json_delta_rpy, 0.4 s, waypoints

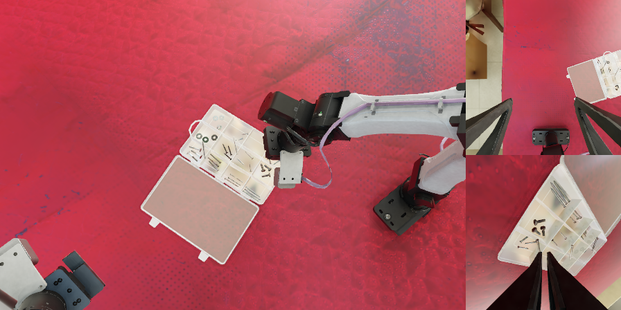R 275 -104 61, 18 30 -94, 50 79 35, 7. L 277 353 299, 44 -1 -90, 1 -100 2, 90. Camera 125 126 923, 23 -18 -96, -62 -79 0

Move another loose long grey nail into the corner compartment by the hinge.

{"right": {"position": {"x": 1.3, "y": -4.6, "z": -10.7}, "grip": 0.22}, "left": {"position": {"x": -0.1, "y": 0.0, "z": 0.1}}}
